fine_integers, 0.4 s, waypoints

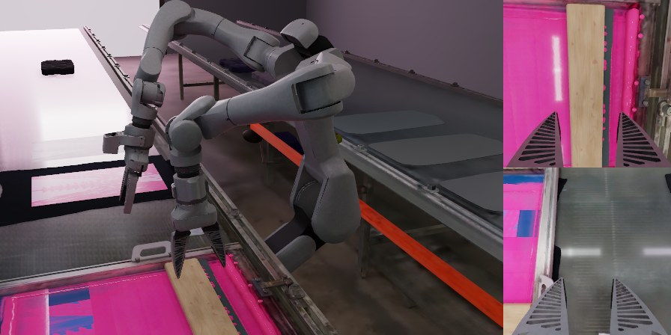R 361 -109 154, 25 0 -97, -1 -100 0, 82. L 241 296 135, -7 6 -100, -100 1 7, 102. Base. Camera 534 1480 833, -32 -88 -34, -94 34 0
36128,-10870,15429,-31156,81,-4001,8248,24150,29616,13541,22018,-22174,-1428,10227,0,0,0

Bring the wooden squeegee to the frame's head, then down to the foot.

done
